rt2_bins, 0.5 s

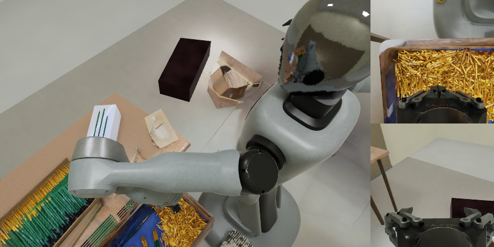R 304 -559 412, 71 40 -57, 50 -87 1, 101. L 170 332 80, 0 0 -100, -100 0 0, 2. Camera -23 452 1163, 36 -37 -86, -72 -69 0

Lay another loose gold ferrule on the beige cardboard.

0 128 128 128 128 128 128 0 143 122 202 128 128 128 255
